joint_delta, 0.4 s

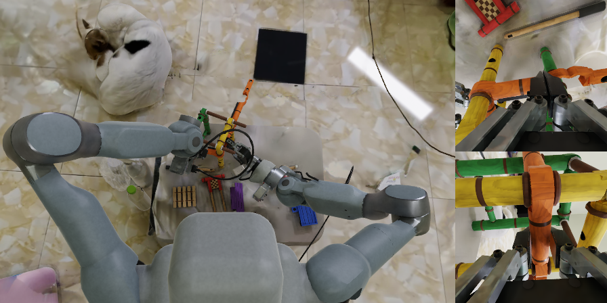R joints -8 39 -77 101 -28 -14 38, 484 6 123, 66 75 1, -1 -1 100, 20. L joints -64 -66 113 -115 19 -20 38, 430 91 123, 23 -5 -97, 34 94 4, 2. Camera -4 -2 1285, 35 -1 -94, -1 -100 0

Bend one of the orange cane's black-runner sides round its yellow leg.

R500500500500500500500489 L505494497517502494497499
